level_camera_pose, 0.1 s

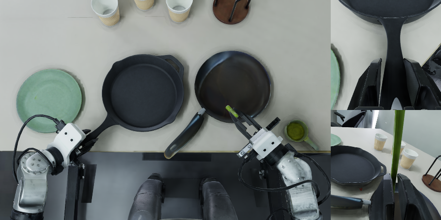R 130 695 134, -66 9 75, 71 -26 65, 6. L -210 800 100, 52 70 50, 69 0 -73, 25. Camera 865, -3 98 20, 100 3 0
R533674284434509575571474565006 L447700275552570550569500427025

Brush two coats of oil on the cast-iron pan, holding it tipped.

R541674282437509577573475563000 L447700275552570550569500428000
